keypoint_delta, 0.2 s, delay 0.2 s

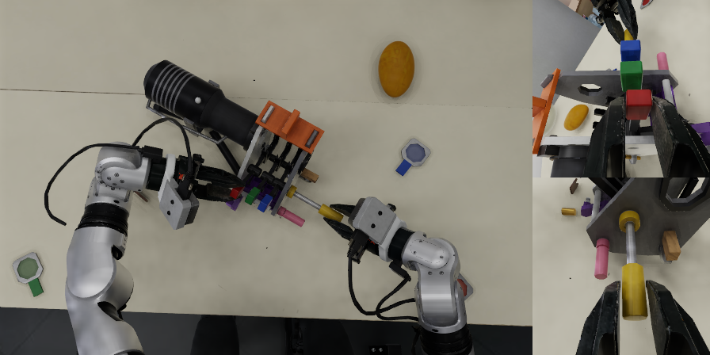R 105 734 128, -75 48 45, 51 -2 86, 16. L -46 691 159, 93 35 -12, -35 73 -58, 16. Camera 840, 0 97 25, 100 0 0

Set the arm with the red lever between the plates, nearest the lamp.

R493500504508500512492500486 L500500500506488509495512491
